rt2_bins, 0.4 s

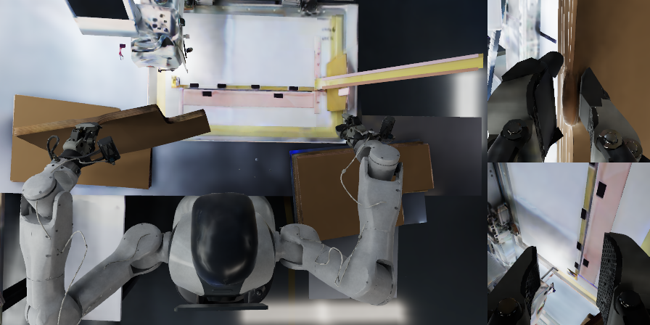R 410 -401 282, 61 17 -77, -78 -6 -63, 37. L 363 372 407, 74 -19 -64, -67 -12 -74, 9. Camera 268 -19 1421, 0 -4 -100, 1 -100 4

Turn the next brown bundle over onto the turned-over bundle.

0 162 217 151 133 77 128 179 164 11 128 127 136 123 255
